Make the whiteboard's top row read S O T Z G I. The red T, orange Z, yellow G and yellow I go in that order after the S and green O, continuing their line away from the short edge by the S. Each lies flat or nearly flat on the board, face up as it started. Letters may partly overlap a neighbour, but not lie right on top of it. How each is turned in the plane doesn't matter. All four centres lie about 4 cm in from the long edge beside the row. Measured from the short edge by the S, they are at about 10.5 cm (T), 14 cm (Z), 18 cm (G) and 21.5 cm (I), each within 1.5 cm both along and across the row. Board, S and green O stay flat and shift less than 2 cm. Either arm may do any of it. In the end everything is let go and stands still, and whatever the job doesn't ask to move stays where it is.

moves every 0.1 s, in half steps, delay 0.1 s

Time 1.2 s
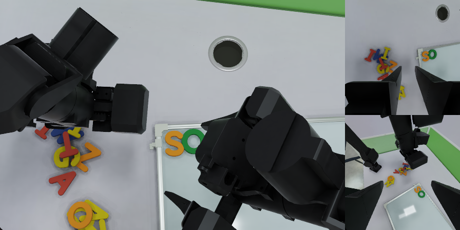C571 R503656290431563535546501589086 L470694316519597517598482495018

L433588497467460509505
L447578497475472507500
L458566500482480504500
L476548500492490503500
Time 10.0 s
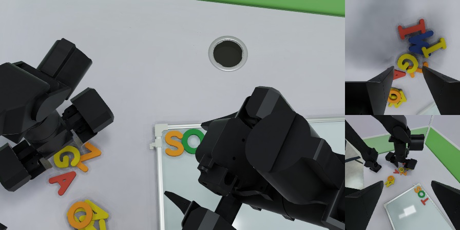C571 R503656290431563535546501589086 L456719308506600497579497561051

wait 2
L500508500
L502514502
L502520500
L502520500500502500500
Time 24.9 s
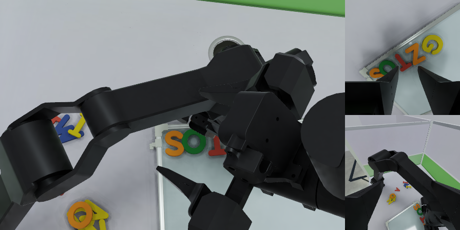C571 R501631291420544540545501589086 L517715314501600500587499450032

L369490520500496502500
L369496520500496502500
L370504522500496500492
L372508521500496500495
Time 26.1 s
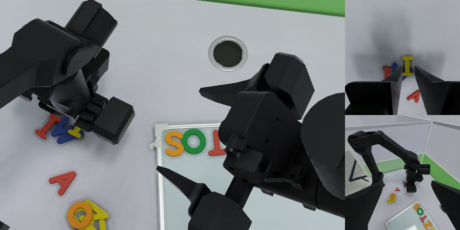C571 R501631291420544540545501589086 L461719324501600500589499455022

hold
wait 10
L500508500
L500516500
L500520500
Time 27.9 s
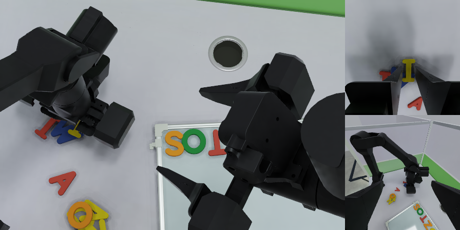C571 R501631291420544540545501589086 L461724324501600500589499455022

hold
L500502500500498500479
L500502500500498500479
L500500500500500500493
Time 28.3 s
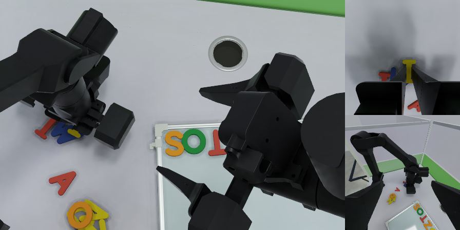C571 R501631291420544540545501589086 L461724324501600500590499456007

L500500500500500500495
L500500500500500500495
L500500500500500500495
L500492500
L500484500
L500472502
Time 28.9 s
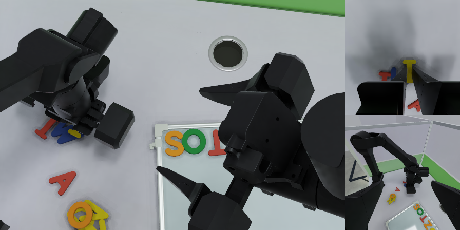C571 R501631291420544540545501589086 L461724323500600500590499456006

L500468500
L500478500
L502492500
hold
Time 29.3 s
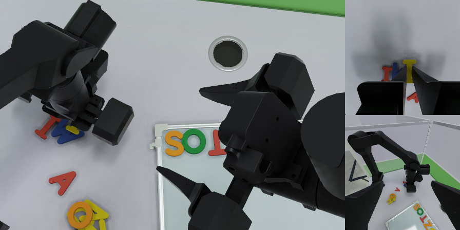C571 R501631291420544540545501589086 L461719323500600499590499456006

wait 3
L514492501502498500495
L526484499502494500495
L564480495502488498495
L596478494502482498495
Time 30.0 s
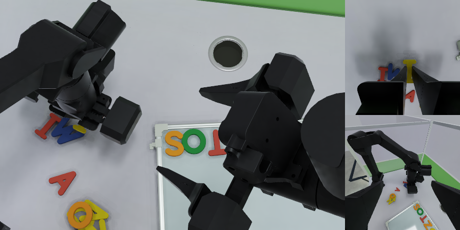C571 R501631291420544540545501589086 L466717323501600501591499458006

L624480491504478496495
L630484493506474495495
L634490492506474495495
L636492492506476495495
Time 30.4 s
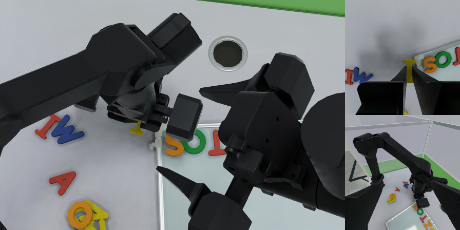C571 R501631291420544540545501589086 L490714321503600504596498472006

L636494492504476496495
L636496492504476498495
L634502492506476497495
L630506495506476495495
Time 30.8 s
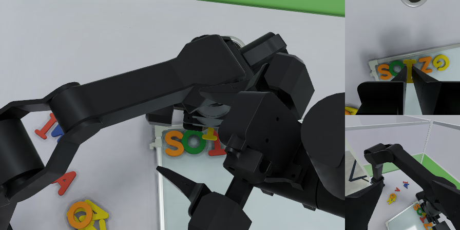C571 R501631291420544540545501589086 L518713319505600508599496488006

L614514494504482496495
L598518496502484498495
L574526496502490500495
L554530498502494500495
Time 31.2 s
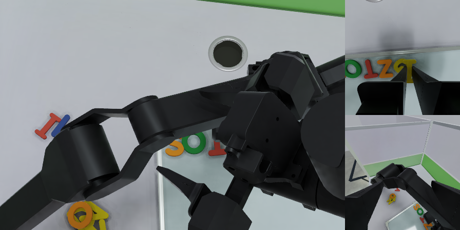C571 R501631291420544540545501589086 L540717318505599511600495500006

L528528501
L510526501
L502512502
L500504500
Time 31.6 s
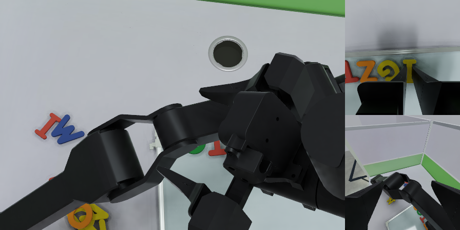C571 R501631291420544540545501589086 L545722317505599512600495501006

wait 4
L498502502
L500504500
L500502500500500500514
L500500500500500500510
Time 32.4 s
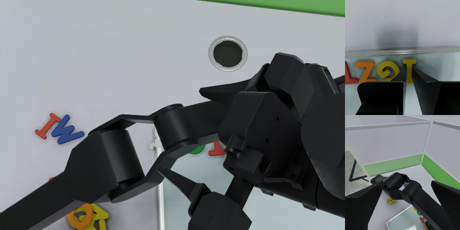C571 R501631291420544540545501589086 L545723317505599512600495502007

L500498500500500500509
hold
L500480500500500500505
L498462500
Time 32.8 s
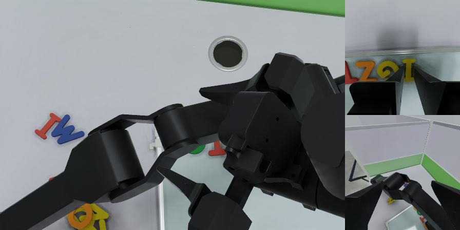C571 R501631291420544540545501589086 L545722317505599512600495502016

L475438515
L447424528
L439432534500500500517
L443450530500500500517
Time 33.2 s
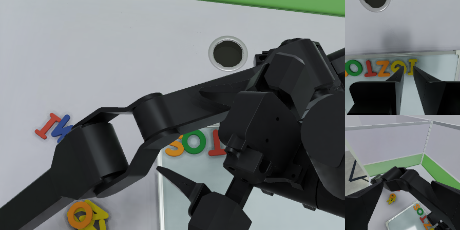C571 R501631291420544540545501589086 L539710321505599512600495502021

L460470520500500500524
L473482513500500500515
L488492505500500500507
L496498500
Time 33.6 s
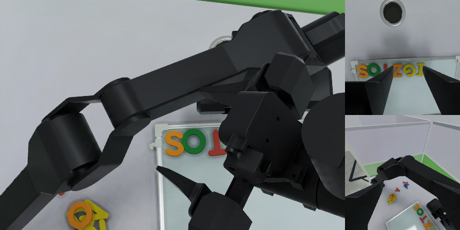C571 R501631291420544540545501589086 L532704325505599512600495503051

hold
hold
hold
hold
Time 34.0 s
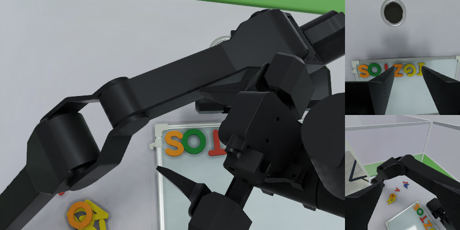C571 R501631291420544540545501589086 L531703325505599512600495503049

hold
hold
hold
hold
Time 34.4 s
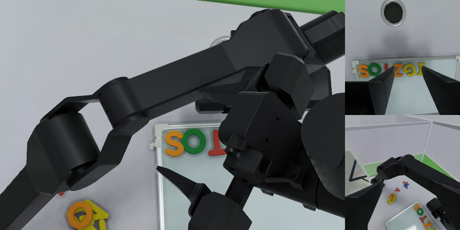C571 R501631291420544540545501589086 L531703325505599512600495503049

hold
hold
hold
hold
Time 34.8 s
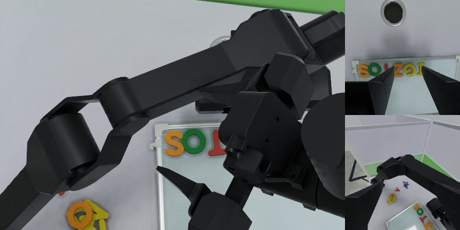C571 R501631291420544540545501589086 L531703325505599512600495502049

done
